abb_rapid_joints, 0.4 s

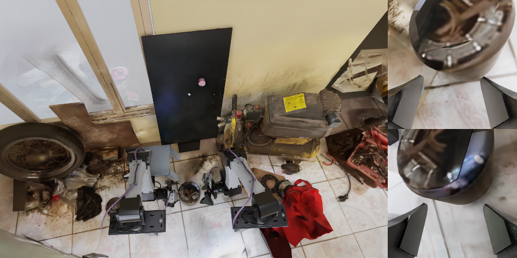R joints 14 207 82 62 -60 -35, 177 -41 51, 0 90 -44, 91 -19 -37, 86. L joints 2 207 78 53 65 95, 200 101 54, 14 -90 -41, -95 -1 -32, 87. Camera -112 34 1413, 46 -3 -89, -4 -100 1
T_ROB_R: MoveAbsJ [14.5,206.8,81.8,62.4,-60.1,-34.5], vmax, fine, tool0;
T_ROB_R: g_MoveTo 86.2;
T_ROB_L: MoveAbsJ [2.2,207.2,78.4,53.1,65.3,94.6], vmax, fine, tool0;
T_ROB_L: g_MoveTo 86.6;

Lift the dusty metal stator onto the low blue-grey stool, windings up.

T_ROB_R: MoveAbsJ [16.1,206.7,81.4,65.9,-60.7,-32.9], vmax, fine, tool0;
T_ROB_R: g_MoveTo 87.0;
T_ROB_L: MoveAbsJ [-0.3,207.9,78.1,55.0,64.8,93.8], vmax, fine, tool0;
T_ROB_L: g_MoveTo 87.0;
